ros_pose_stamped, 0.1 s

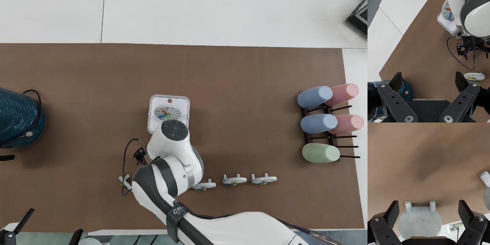R 370 143 46, -40 35 -84, -68 -73 2, 87. L 337 226 431, 64 4 -76, -58 -62 -53, 88. Camera 467 7 765, 14 -1 -99, 0 -100 1
right_pose: {position: {x: 0.3701, y: 0.1426, z: 0.0457}, orientation: {x: -0.893, y: 0.353, z: 0.263, w: 0.092}}
right_gripper: {position: 0.0874}
left_pose: {position: {x: 0.3374, y: 0.2265, z: 0.4315}, orientation: {x: -0.848, y: 0.403, z: -0.301, w: 0.168}}
left_gripper: {position: 0.0876}

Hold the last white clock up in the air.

right_pose: {position: {x: 0.3739, y: 0.1492, z: 0.0487}, orientation: {x: -0.889, y: 0.357, z: 0.267, w: 0.105}}
right_gripper: {position: 0.0876}
left_pose: {position: {x: 0.3421, y: 0.2267, z: 0.4502}, orientation: {x: -0.811, y: 0.463, z: -0.322, w: 0.155}}
left_gripper: {position: 0.0873}
